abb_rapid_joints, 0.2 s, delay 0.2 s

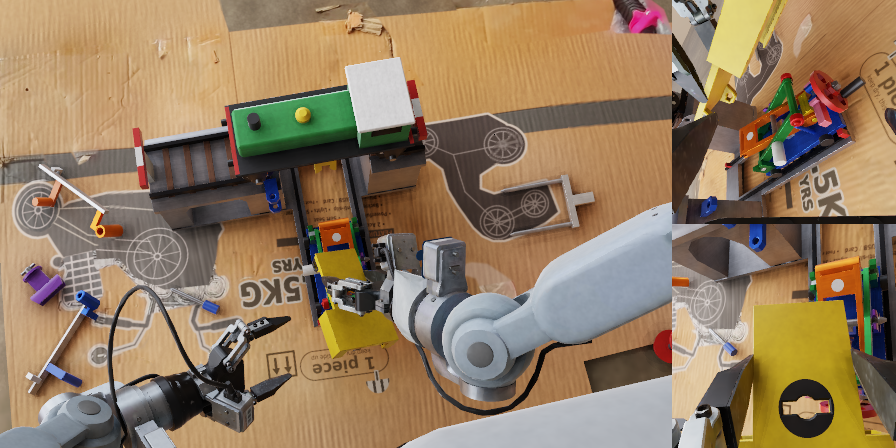R joints -3 55 -96 113 113 33 40, 318 4 168, 48 39 -78, 3 -90 -43, 62. L joints 43 -30 58 -85 36 -30 -24, 246 97 144, 24 -89 -40, -64 17 -75, 101. Camera 110 65 1206, 26 -6 -96, -22 -98 0
T_ROB_R: MoveAbsJ [-3.3,54.5,-95.6,113.1,113.0,32.8,39.8], vmax, fine, tool0;
T_ROB_R: g_MoveTo 61.9;
T_ROB_L: MoveAbsJ [43.3,-30.0,57.5,-84.6,35.9,-29.8,-24.1], vmax, fine, tool0;
T_ROB_L: g_MoveTo 101.2;

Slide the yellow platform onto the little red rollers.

T_ROB_R: MoveAbsJ [-9.6,67.8,-95.3,106.7,97.3,38.0,68.4], vmax, fine, tool0;
T_ROB_R: g_MoveTo 21.3;
T_ROB_L: MoveAbsJ [40.8,-31.1,60.5,-83.6,33.2,-28.1,-21.9], vmax, fine, tool0;
T_ROB_L: g_MoveTo 101.4;
